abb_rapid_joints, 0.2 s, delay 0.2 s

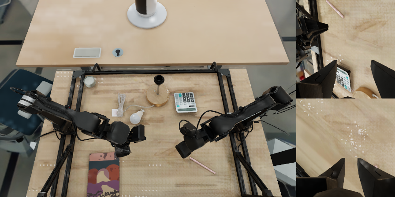R joints 24 84 59 -42 2 79, -127 -153 126, -13 39 -91, 52 -75 -40, 15. L joints -21 87 71 -31 -15 76, -104 57 220, 0 -71 -70, 1 70 -71, 41. Camera -297 18 1031, 43 0 -90, -1 -100 -1
T_ROB_R: MoveAbsJ [24.4,84.0,58.8,-41.9,1.6,79.4], vmax, fine, tool0;
T_ROB_R: g_MoveTo 14.9;
T_ROB_L: MoveAbsJ [-20.9,86.6,70.8,-31.4,-14.7,75.7], vmax, fine, tool0;
T_ROB_L: g_MoveTo 40.6;

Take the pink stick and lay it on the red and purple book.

T_ROB_R: MoveAbsJ [31.2,88.9,64.0,-54.3,0.8,74.2], vmax, fine, tool0;
T_ROB_R: g_MoveTo 39.8;
T_ROB_L: g_MoveTo 39.8;
